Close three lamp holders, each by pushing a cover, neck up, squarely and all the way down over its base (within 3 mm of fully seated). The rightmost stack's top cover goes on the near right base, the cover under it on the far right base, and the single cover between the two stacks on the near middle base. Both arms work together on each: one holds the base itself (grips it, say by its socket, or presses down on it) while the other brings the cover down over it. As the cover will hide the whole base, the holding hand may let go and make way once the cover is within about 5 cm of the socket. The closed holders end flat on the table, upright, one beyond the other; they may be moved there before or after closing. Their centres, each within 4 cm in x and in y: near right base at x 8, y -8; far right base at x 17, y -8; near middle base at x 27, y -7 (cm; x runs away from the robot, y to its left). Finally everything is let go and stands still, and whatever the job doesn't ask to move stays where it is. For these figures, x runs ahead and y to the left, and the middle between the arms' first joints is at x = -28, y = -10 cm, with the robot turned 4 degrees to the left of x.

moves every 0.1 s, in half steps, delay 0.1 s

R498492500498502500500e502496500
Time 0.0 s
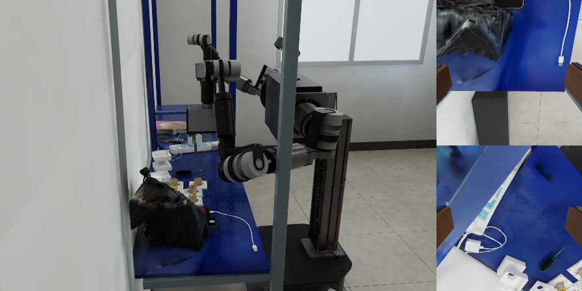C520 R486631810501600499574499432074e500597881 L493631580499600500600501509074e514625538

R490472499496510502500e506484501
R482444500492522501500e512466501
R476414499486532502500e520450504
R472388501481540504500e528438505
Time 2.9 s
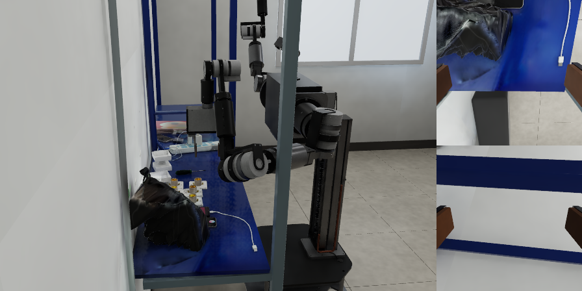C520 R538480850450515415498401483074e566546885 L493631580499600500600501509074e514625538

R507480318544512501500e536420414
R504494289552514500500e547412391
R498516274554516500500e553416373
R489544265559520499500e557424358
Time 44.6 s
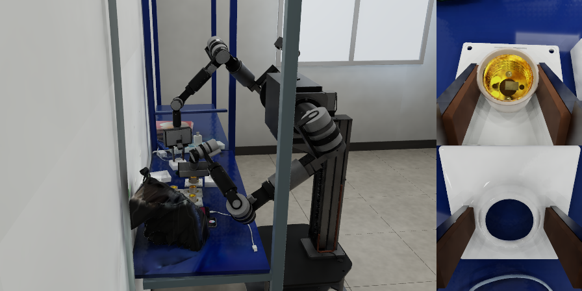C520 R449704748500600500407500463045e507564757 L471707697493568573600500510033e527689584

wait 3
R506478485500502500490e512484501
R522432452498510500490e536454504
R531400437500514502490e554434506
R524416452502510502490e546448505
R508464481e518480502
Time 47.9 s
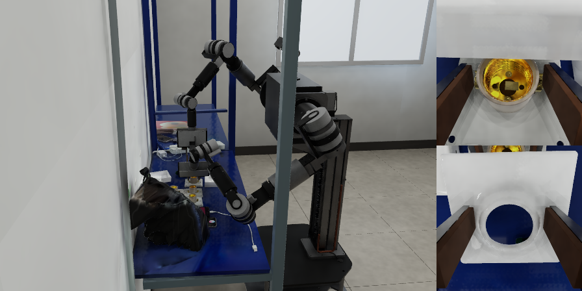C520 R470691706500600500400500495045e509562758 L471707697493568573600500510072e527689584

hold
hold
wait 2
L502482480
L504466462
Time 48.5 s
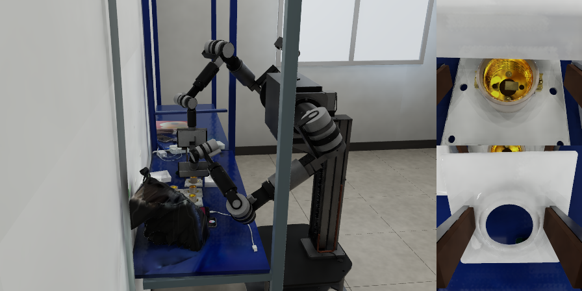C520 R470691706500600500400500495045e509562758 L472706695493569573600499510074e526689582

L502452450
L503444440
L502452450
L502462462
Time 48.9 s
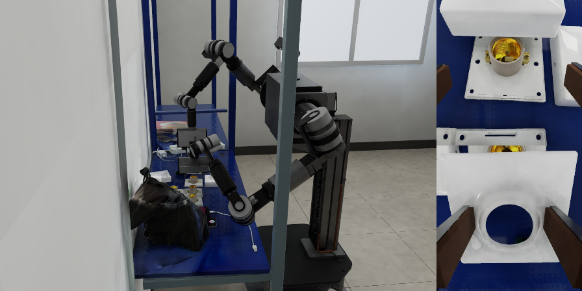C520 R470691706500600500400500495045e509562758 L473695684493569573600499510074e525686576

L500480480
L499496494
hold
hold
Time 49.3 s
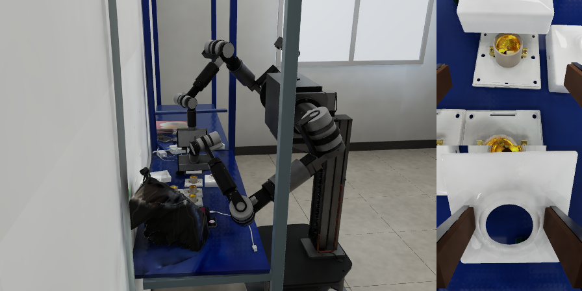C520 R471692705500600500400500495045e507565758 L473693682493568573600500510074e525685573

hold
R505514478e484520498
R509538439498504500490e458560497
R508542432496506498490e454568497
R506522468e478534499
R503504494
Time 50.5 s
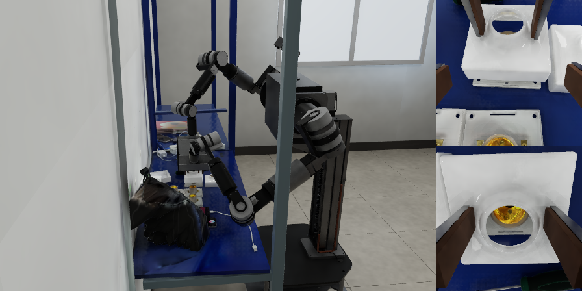C520 R472700695501600498400501498045e501573757 L473693682493568573600500510074e525685573

R500512500e494508499
hold
hold
hold
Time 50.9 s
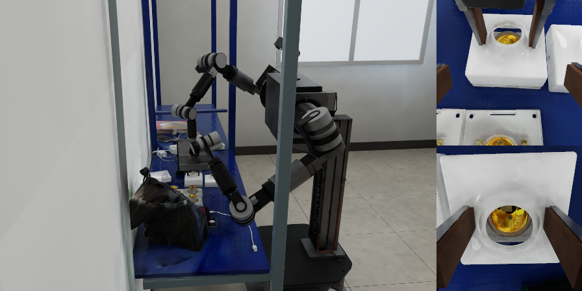C520 R472702695501600498400501498045e500576757 L473693682493568573600500510074e525685573

hold
R500506500e498502500
R500518500e494512499
R500518500e492512501
R500508500e496506502
hold
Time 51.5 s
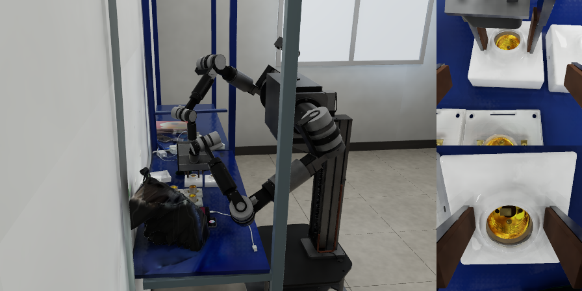C520 R471704695501600499400501498045e499577757 L473693682493568573600500510074e525685573

hold
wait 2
R500500500500500500530
R500500500500500500530
R500500500500500500519
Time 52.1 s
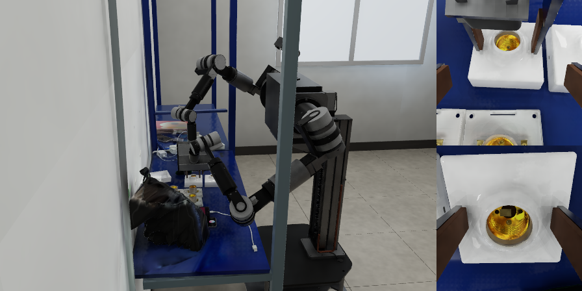C520 R471704695501600499400501498074e499577757 L473693682493568573600500510074e525685573

hold
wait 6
R486474502500498500500e508486501
R461422504502494500500e520462502
R460412501502492502500e522460503
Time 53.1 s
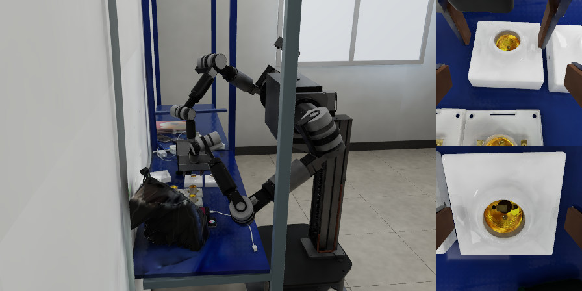C520 R468697696502600499400502496074e500575757 L473693682493568573600500510074e525685573

R480458498e512480501
R494492499
hold
hold
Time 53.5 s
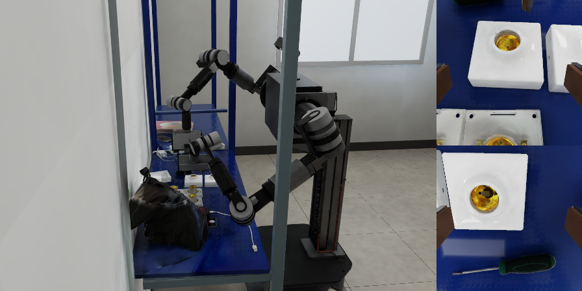C520 R465691696500600499400500494074e501574757 L473693682493568573600500510074e525685573

hold
R486502500500498500500e494510499
R450506500500488500500e482532496
R413512504500478500500e470558495
R396516510500472500500e467574492
R402518513500470500500e469578492
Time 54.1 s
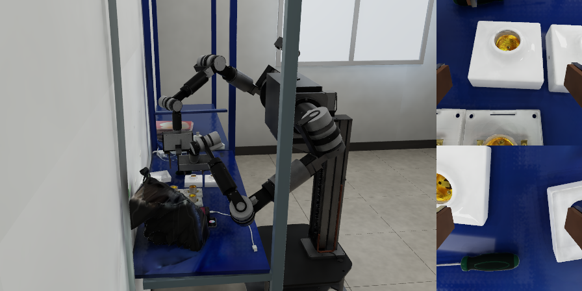C520 R446693697501600499403500475074e497583756 L473693682493568573600500510074e525685573

R422516513502474502500e476568495
R453512509500482502500e486544498
R486506502500494500500e494514499
hold
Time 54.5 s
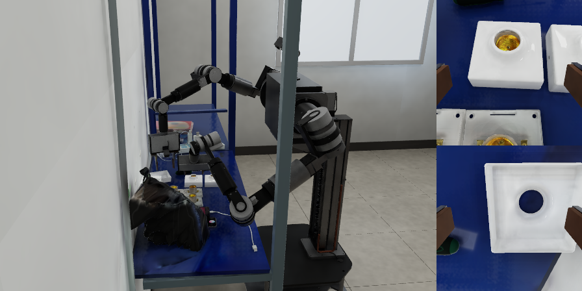C520 R437695699500600500406500465074e494592756 L473693682493568573600500510074e525685573

hold
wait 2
L500496504502500502500e498498496
L499482510507502505500e495490487
L496464514513506506500e491482475
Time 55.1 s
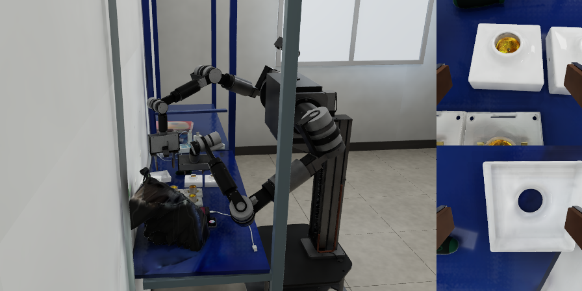C520 R437695699500600500406500465074e494592756 L473691683492566575600501509074e525683570

L496450518519506506500e488472462
L496436518525504507500e490464450
L498422516529504507500e491458443
L497414510531504508500e491452441
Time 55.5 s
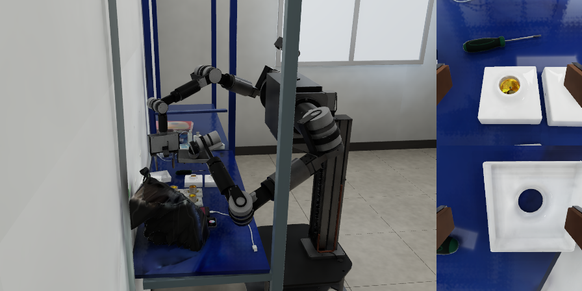C520 R438695699500600500406500465074e494592756 L473674688493546588600505505074e522675559

L492406503534500506500e493450437
L487406492534496504500e497448437
L484406484534494502500e501448438
L477408475532490500500e505450442
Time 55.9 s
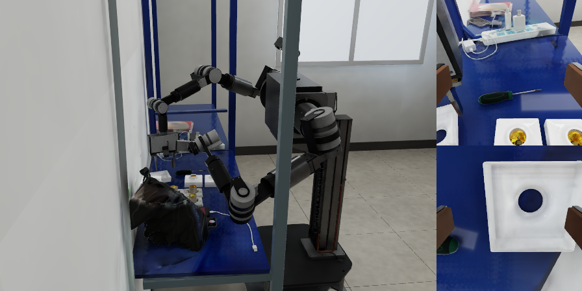C520 R438695699500600500406500465074e494592756 L469652686488520597599505511074e522665547

L473414471530488499500e506454448
L471428469526488499500e507458457
L471440469521488496500e508466465
L479458473514492498500e507476475
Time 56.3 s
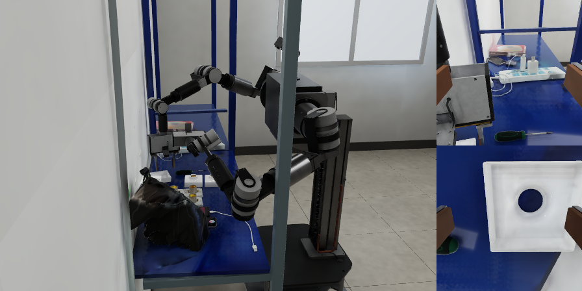C520 R438695699500600500406500465074e494592756 L464638680480503598598501520074e523657539

L488476484508496499500e504486486
L495492493e501494494
hold
hold
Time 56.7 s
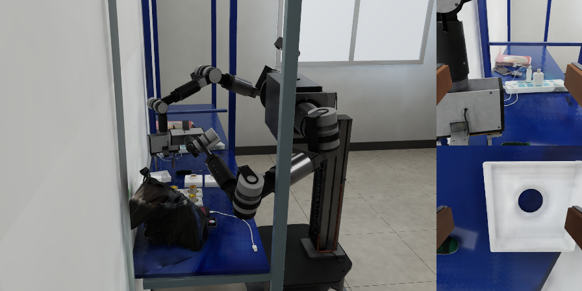C520 R438695699500600500406500465074e494592756 L462635678479500598598500521074e524655536

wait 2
R507526507e500498502
R522574523e500496502
R525578527500498500500e500498500
R514534516e500498500
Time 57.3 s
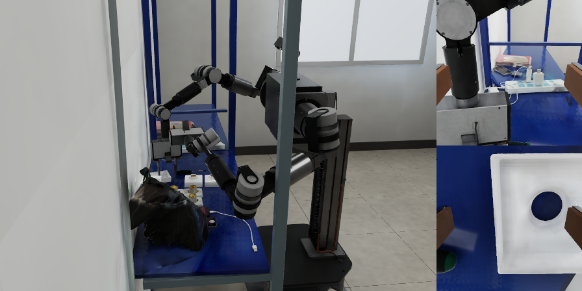C520 R441707702500600500406500465074e494592756 L462635678479500598598500521074e524655536

R504504504
hold
hold
hold
R500500500500500500460
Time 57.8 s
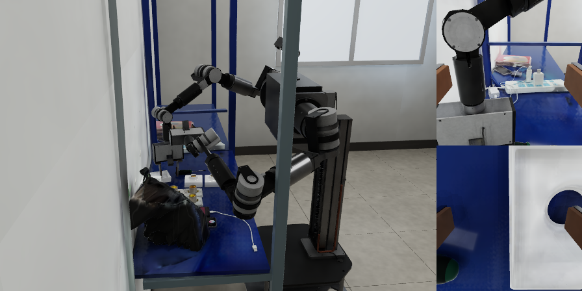C520 R441707703500600500406500465074e494592756 L462635678479500598598500521074e524655536

R500500500500500500460
R500500500500500500460
R500500500500500500462
R500500500500500500479
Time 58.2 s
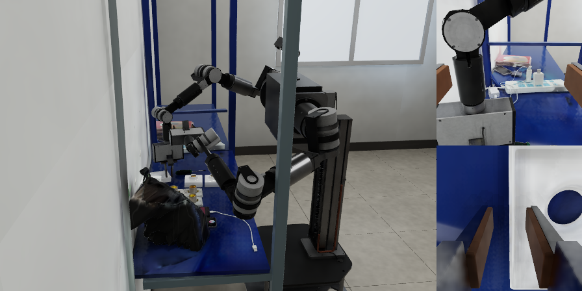C520 R441707703500600500406500465002e494591756 L462635678479500598598500521074e524655536

hold
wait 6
R497470510e508474501
R496400536502498500499e530414503
R496352552e552376504
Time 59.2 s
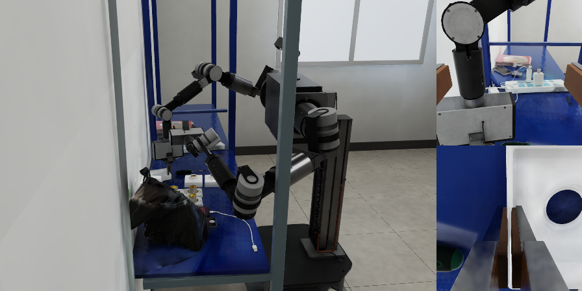C520 R442698706501600501407501464002e496585756 L462635678479500598598500521074e524655536

R495378540498502502499e548402504
R496446518e524458503
R498490504
hold
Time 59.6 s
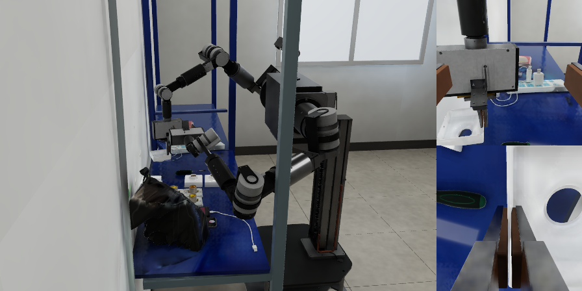C520 R441682711500600500407500465002e503571757 L462635678479500598598500521074e524655536

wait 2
R506502501e500502498
R520508502499500492499e500502498
R538512502498500484499e496506498
R554518504496498479499e496506500
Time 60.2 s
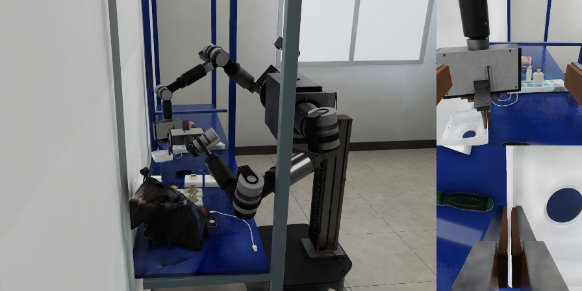C520 R447684712508600498407507464002e503571757 L462635678479500598598500521074e524655536

R568518502493498471499e496506500
R581516499490500467499e496508500
R589510496484500464499e496504500
R594500491481500459499e496506500
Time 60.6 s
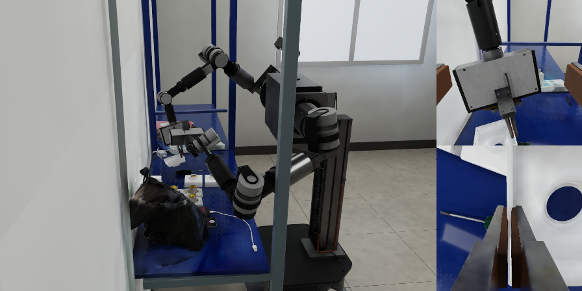C520 R464687711531594490411526462002e502572756 L462635678479500598598500521074e524655536

R592492485477502459499e494510499
R589480478471504458499e494508499
R580466473464506460499e494510499
R566456467460510463499e494510499
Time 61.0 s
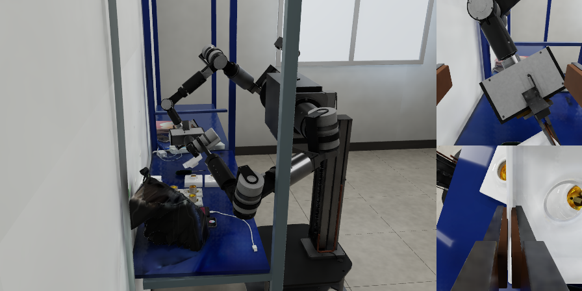C520 R485680705561571465423544454002e500574756 L462635678479500598598500521074e524655536

R548446465458512467499e494510499
R530438465453516472499e492512499
R510434467450520478499e494510499
R493430473450522482499e492512501
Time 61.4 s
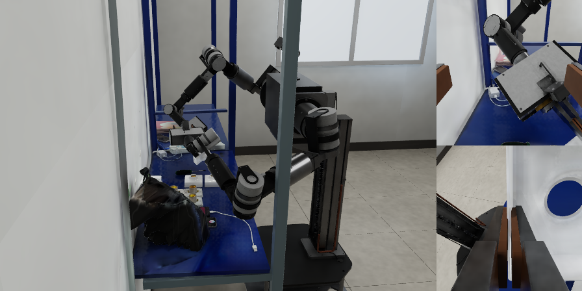C520 R491665697566538436425540447002e499577756 L462635678479500598598500521074e524655536

R476430481451526488499e492512501
R463432490452530494499e494510499
R456436499456530501499e494510499
R451440508459532505499e496508500
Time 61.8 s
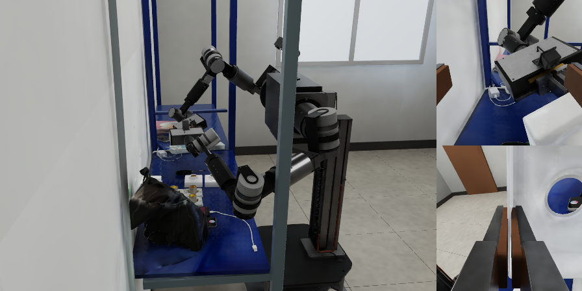C520 R482649695549508413414523453002e498579756 L462635678479500598598500521074e524655536

R450446516463532506499e494508499
R451454521467530508499e494510501
R455460523473528511499e496508502
R461466526479524512499e498506500
